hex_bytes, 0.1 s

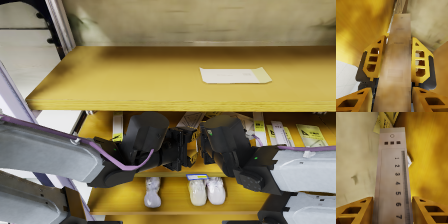R 107 434 404, -15 44 89, 5 90 -43, 34. L 68 406 344, 76 37 54, 4 -85 53, 36. Camera 526, -1 65 76, 100 1 0

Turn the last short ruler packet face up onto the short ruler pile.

7FB7E980080C80080CB5E7FE7F78008087F680AB8E
